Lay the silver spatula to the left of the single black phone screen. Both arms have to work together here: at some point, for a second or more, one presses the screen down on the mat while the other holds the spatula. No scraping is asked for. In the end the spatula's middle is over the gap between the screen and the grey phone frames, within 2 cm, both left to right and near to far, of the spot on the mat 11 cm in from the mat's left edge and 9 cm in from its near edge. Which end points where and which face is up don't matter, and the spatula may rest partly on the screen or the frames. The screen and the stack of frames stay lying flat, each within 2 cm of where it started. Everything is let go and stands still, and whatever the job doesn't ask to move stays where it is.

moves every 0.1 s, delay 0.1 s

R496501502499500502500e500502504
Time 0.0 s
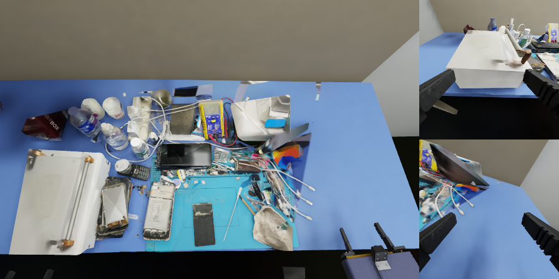C569 R607657247495533594596475514083e633643094 L399652223499537593600497502082e404634068

R486502511498499507500e500507516 L502501501
R470505520495499514500e500512530 L502501501
R455507526492498520500e499516544
R441506529490496522500e499516556
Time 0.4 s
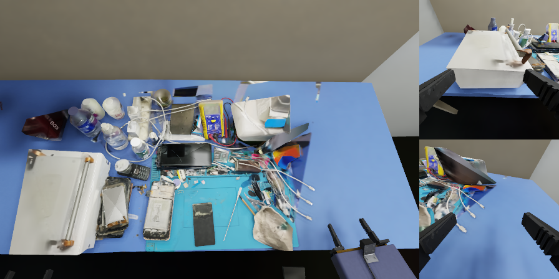C569 R600660250490537592598488515083e632645099 L398652223499537593600497502082e404634068

R430504529486495523500e500514566
R423499525484494522500e501510574
R422496518482494519500e501503578
R427495510480494514500e502496580
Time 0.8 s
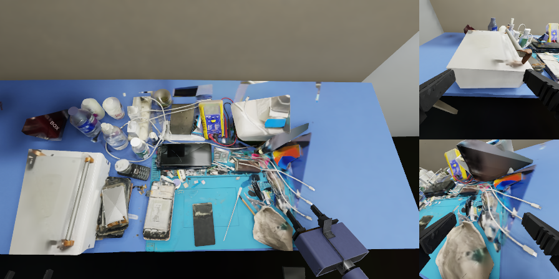C569 R567664259467553579594530518083e631650129 L398652223499537593600497502082e404634068

R437494504481495509500e502489579
R450494499482496503500e503483574
R465496496483498498500e502479568
R479496496486500496500e503477559
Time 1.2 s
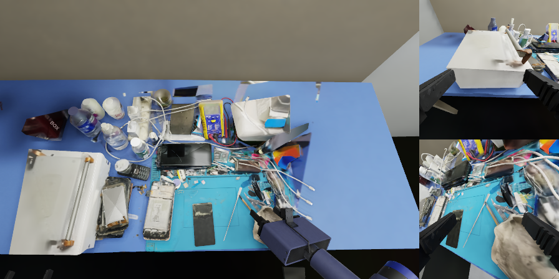C569 R542664258457570557589545511083e631646159 L398652223499537593600497502082e404634068

R490496497490502494500e504477547
R497496499494502494500e503481535
R500496502497501496500e502488520
R501497503e501495509
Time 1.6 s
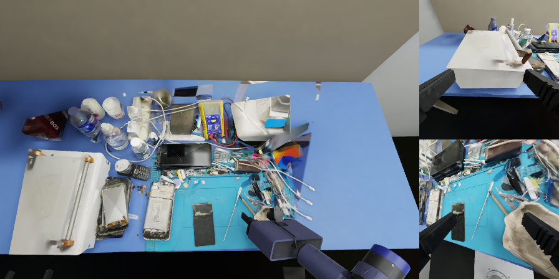C569 R538663255464580547592540502083e632639177 L398652223499537593600497502082e404634068

R500497503
R500498503
R501498503
R501498502
hold
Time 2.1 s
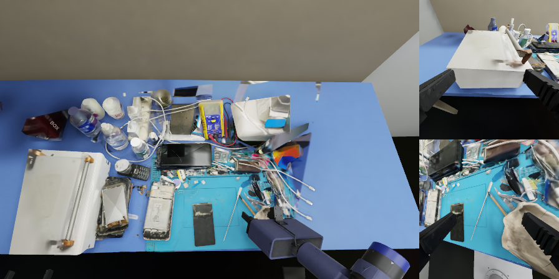C569 R538663256465581547592539502083e632638178 L398652223499537593600497502082e404634068

hold
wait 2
L506497503501501500500e498502503
L522490513504505499500e493508512
L543481525507510498500e486516525
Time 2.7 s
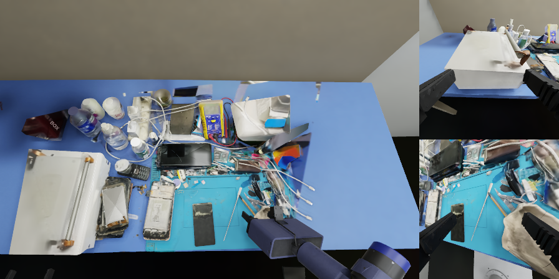C569 R538663256465581547592539502083e632638179 L401651225500536593600497501082e403635070

L562471533509515497500e478522538
L579463535512520497500e472525550
L591460531513523499500e468524560
L598462521513525501500e465520569
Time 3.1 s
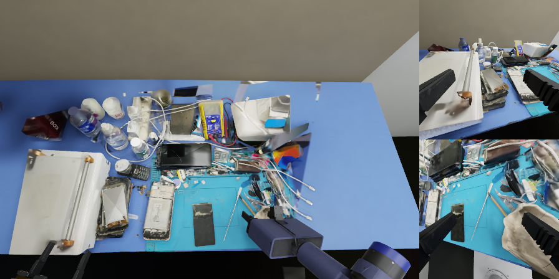C569 R538663256465581547592539502083e632638179 L429639238525522594597495476082e393643087

L599468510513527504500e462513576
L594479500512527507500e461505580
L584494492510526510500e462496581
L569510487508524513500e463487579
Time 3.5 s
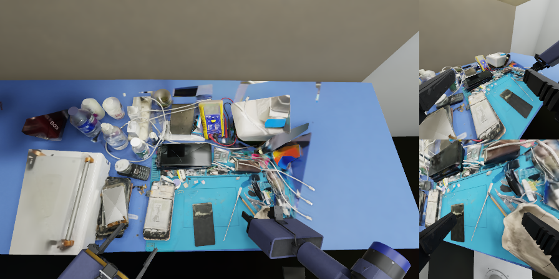C569 R538663256465581547592539502083e632638179 L471629242559510580580508441082e377648117

L551524487506521515500e464479574
L532535491505517517500e467473567
L515542497504514517500e470470558
L500544503503511516500e473468549
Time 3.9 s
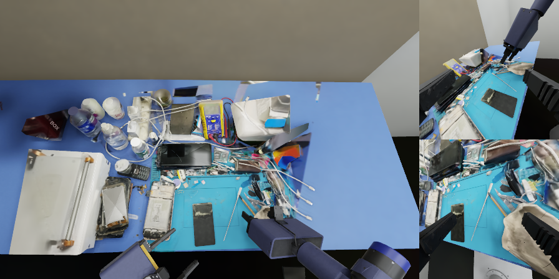C569 R538663256465581547592539502083e632638179 L491640237577520561555528421082e362639146

L489541507502507515500e477469539
L484534509502505513500e482474529
L485525509501503509500e487480520
L490514506500501505500e493488512
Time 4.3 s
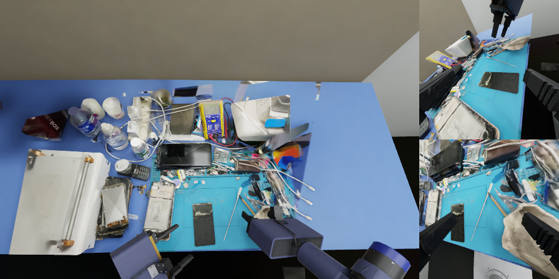C569 R538663256465581547592539502083e632638179 L487656239577535553540538417082e353628160

L496505503e497495505
hold
hold
hold
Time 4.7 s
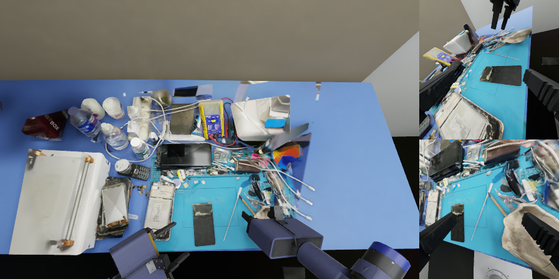C569 R538663256465581547592539502083e631638179 L486659240576537553538540417082e351625164

hold
R496502500497501499494 L503501502498500501490
R493503501494503497494 L506502503495500501490
R490502501492504496488 L509502505493500502482
R488503501490505495490 L511503506492500502486
R487504502490505495486 L511503507492500502480
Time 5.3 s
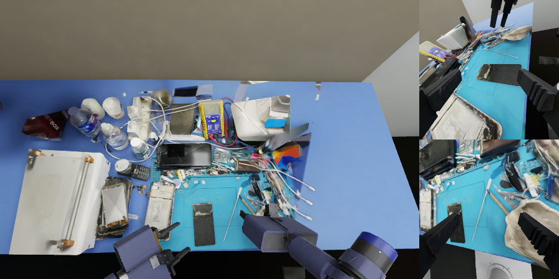C569 R536665256472587540594534494072e624637184 L488661242575543550538533414064e352621171

R487503502490504495490 L511504507492500502484
R488504502490505495486 L511504507492500502479
R488505502490505495490 L511504506492500502484
R488506501489505495486 L510505506492500502479
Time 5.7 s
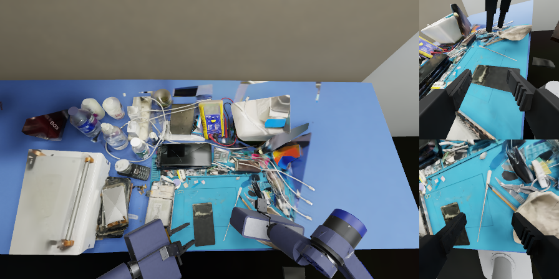C569 R531667257482594528596524482055e610633191 L493663244574551543537523410039e356615183

R489506501489505495490 L509506506491500502484
R490507501490505495486 L509507506491500502480
R491508501491505495489 L508507505492500502486
R494505500494503497494 L505504503496500501493
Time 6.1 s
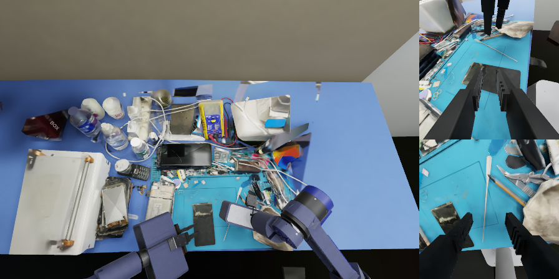C569 R527671257492599514595512473039e599629196 L496666246573559536537511408013e361607193

R496504500495502498493 L504504503496500501489
R497507500493503497494 L504508502494500501491
R496507500493503497500 L504506503495500501500
R497505500495502498500 L503506501496500501500
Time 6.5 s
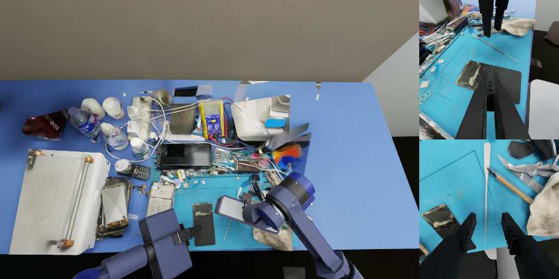C569 R526673257497600505595505468031e592625199 L498669247572562532537504407000e364603198

R498506500497502498500 L502506501
R498506500497502498500 L501506501498500501500
R498505500497501499500 L501506501497500501500
R499505500 L501504501
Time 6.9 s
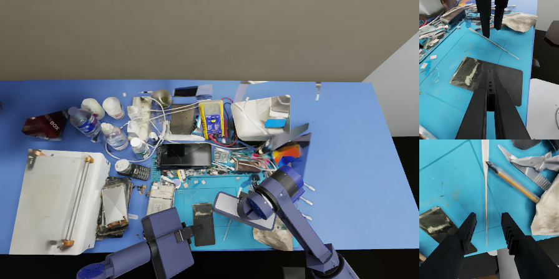C569 R525676256500600500594500465031e588623200 L498672247571564529537501407000e366600201

R500505500 L501504500
R500504500 L501505500
R499504500 L500504500
R499504500 L500504499
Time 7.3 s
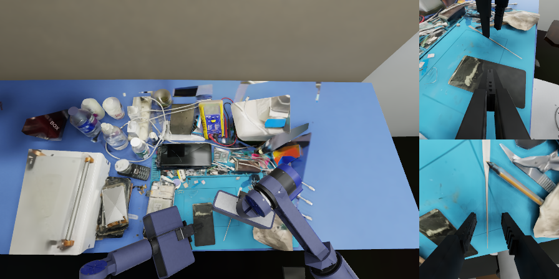C569 R525677257500600499594500465031e588623200 L499673248571565528537500407000e367600202

R500504500 L501504500
R500502500 L501503500
R500502500 L500502500
R500503500 L500503499
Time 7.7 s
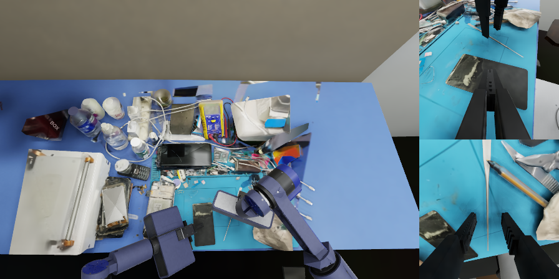C569 R524678257500600499594500465031e588623200 L499675248571565528537500407000e368601201

R500504500 L500504500
R500504500 L500504500
R500504500 L500504500
R500504500 L500504499
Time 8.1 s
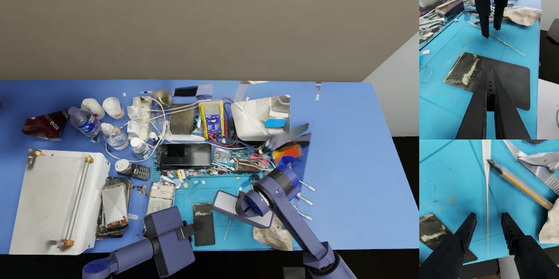C569 R525680257499600499593500464031e588623200 L499676248571565529537500407000e368602201

R500504500 L500504500
R500502499 L500503500
hold
hold
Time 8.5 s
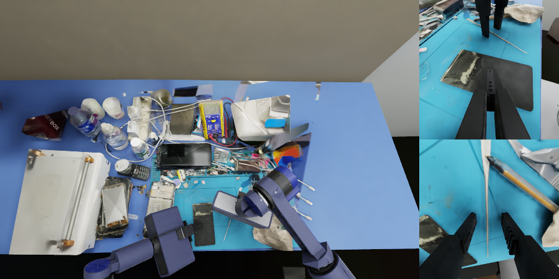C569 R525681257500600499593500464031e588623200 L499677248571565528537500407000e368602201

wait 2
R499501501 L500501500
R497502501 L501502500
R498501501 L501502499
R499501500500500500469 L500503499
R500502500500500500470 L499504500
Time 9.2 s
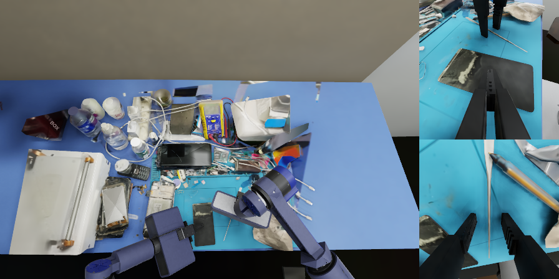C569 R524681257500600499593500464031e587623200 L499678248571565528537500407000e369603201

R500501500500500500482 L499503500
L499503499
L499504499
L498504500
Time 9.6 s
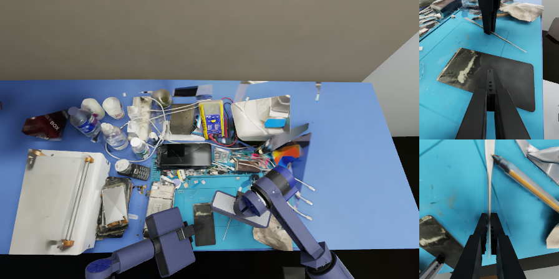C569 R524681258499600500593501464004e587623200 L499678248572564528537500407000e369604200

L499503500
L499502500
L499502499
L499502499
hold
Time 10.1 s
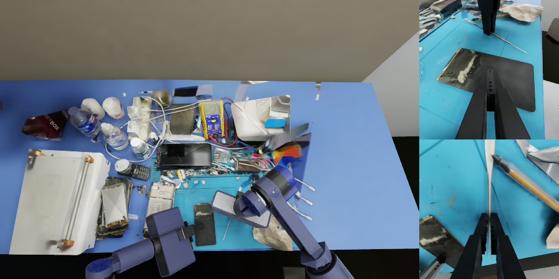C569 R524681258499600500593500464004e587623200 L499679248572563528536500407000e368604200

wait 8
R499499501500497500496
R499497501500493500496
R499496500500492500496
R498495501500492500496
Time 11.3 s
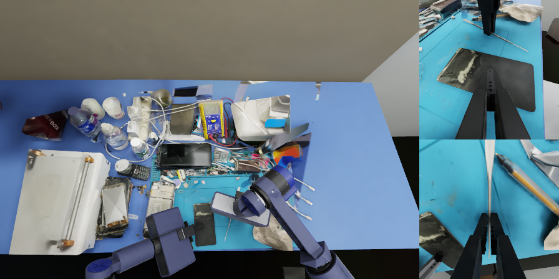C569 R524681258500600499595500469004e587623200 L499679248572563528536500407000e368604200

R499491501500495500496 L499502500
R499488500500497500496
R499487500
R500487501
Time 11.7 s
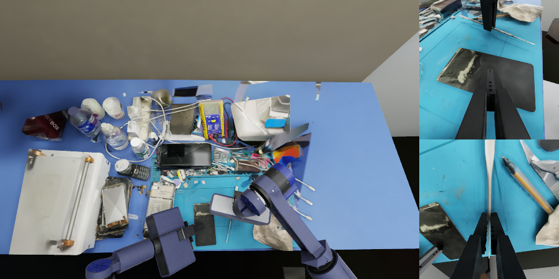C569 R523678257500600499598500478004e587621201 L499679248572563528536500407000e368604200

R500489501
R499491500
R499495500
hold
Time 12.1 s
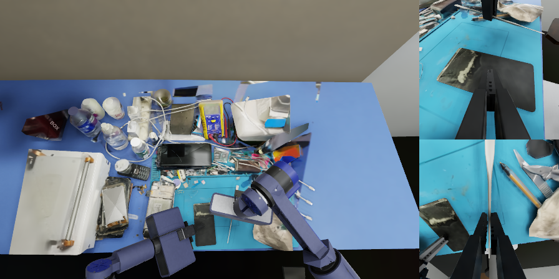C569 R523674257500600499598500479004e587620202 L499679248572563528536500407000e368604200

hold
L499502500
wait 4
L499502500
L499502499
hold
hold
hold
R499500500 L499501500
R497500500
R494500500 L500497500
R492500499 L502492501
R490499499 L496492499
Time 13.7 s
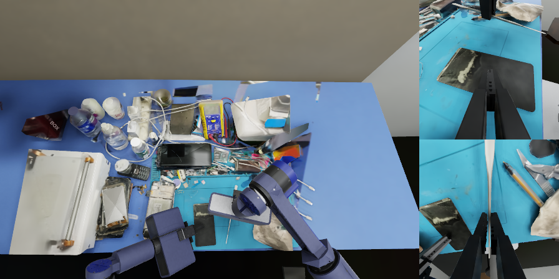C569 R521674257500600499598500478004e586620202 L499678248571564528537500407000e368603200

R488500499501499501496 L491494496
R486500499 L488495496
R487500498500499502496 L487495496
R486499498 L487496496
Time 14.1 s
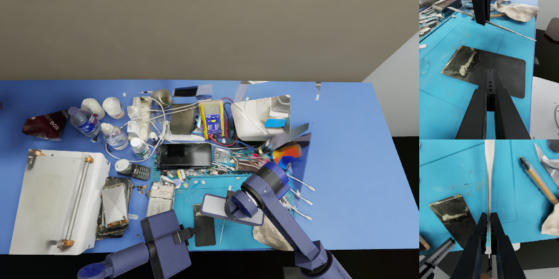C569 R517674257498600500598501479004e583619202 L496676246571564528537499407000e365602199

R486500499500499502496 L487496496
R486500498 L487495496
R487500498501499502496 L487495496
R486500498 L487496496
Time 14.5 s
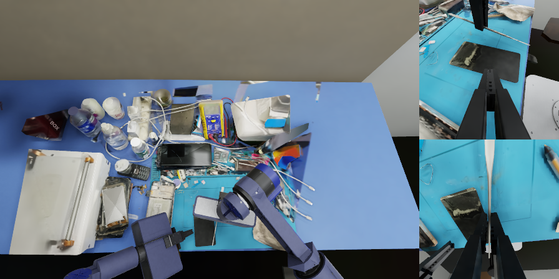C569 R511674256496600500598504480004e579618202 L491674244571564528537499407000e360600197

R486500499500498501496 L488496495
R486500499500498501496 L488495495
R486500498501499502496 L487495496
R486500498 L487496496
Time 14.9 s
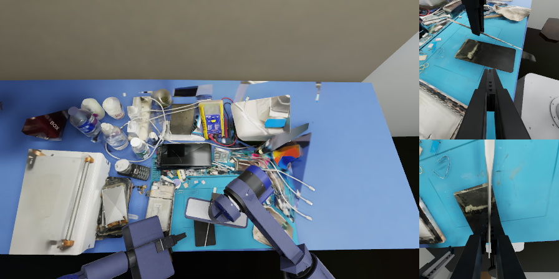C569 R505673255493600500598507482004e576617201 L486672242571564528537500407000e355598194

R486501499500499502496 L488495496
R486501499 L488495496
R486501498500499501496 L488494496
R486501498500498502496 L488494496
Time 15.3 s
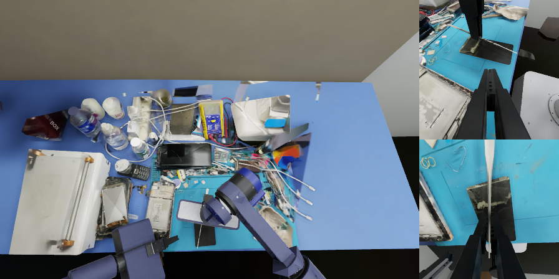C569 R499674254491600500598509483004e573616200 L481670240571564528537500407000e350596192

R487501499 L488494496
R487501499501499501496 L488493496
R486501498501499502496 L488493496
R486503498 L489493496
